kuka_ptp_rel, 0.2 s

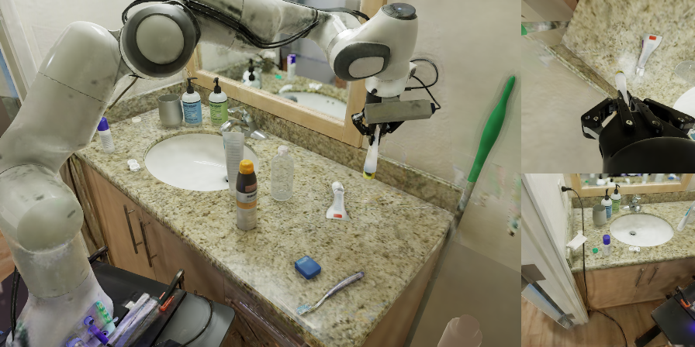R joints -21 40 -32 -74 35 117 -82, 592 -505 177, 26 1 -96, -35 93 -9, 14. Camera -312 -538 650, 77 30 -56, 36 -93 0

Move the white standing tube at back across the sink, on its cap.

PTP_REL {A1 3.75, A2 -4.07, A3 -0.38, A4 -6.18, A5 -1.10, A6 2.63, A7 0.85}
GRIP(0.6)
